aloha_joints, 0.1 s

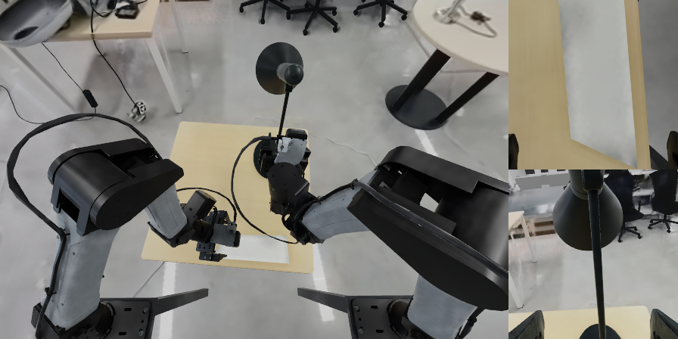R joints 47 121 41 70 51 12, 392 -82 395, 99 -7 -11, -8 -99 -7, 68. L joints -35 138 35 31 26 58, 190 83 138, -4 -51 -86, -99 12 -2, 97. Camera 75 -5 854, 45 -1 -89, -1 -100 0
[-0.618, 2.414, 0.612, 0.533, 0.452, 1.005, 0.99, 0.818, 2.104, 0.712, 1.225, 0.882, 0.201, 0.69]

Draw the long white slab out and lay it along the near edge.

[-0.610, 2.377, 0.599, 0.529, 0.481, 1.005, 1.00, 0.811, 2.104, 0.710, 1.222, 0.883, 0.134, 0.71]
